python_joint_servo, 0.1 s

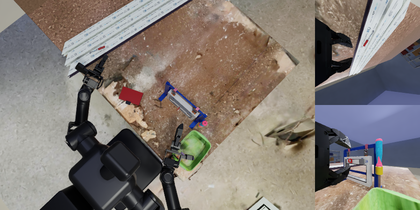R joints -1 -53 49 -129 -124 -29 11, 445 -77 193, 87 50 2, 1 3 -100, 72. L joints 14 11 47 -115 90 22 38, 400 618 132, 75 50 -44, 58 -19 79, 44. Camera 247 -63 1492, 13 13 -98, 72 -69 0
right.servo_j([-0.017, -0.918, 0.860, -2.246, -2.168, -0.508, 0.200])
right.gripper.move(0.072)
left.servo_j([0.243, 0.183, 0.813, -2.008, 1.572, 0.385, 0.670])
left.gripper.move(0.044)

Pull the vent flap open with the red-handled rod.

right.servo_j([0.054, -1.202, 0.711, -2.213, -2.380, -0.244, 0.383])
left.servo_j([0.032, 0.179, 0.762, -1.943, 1.586, 0.180, 0.963])
left.gripper.move(0.045)
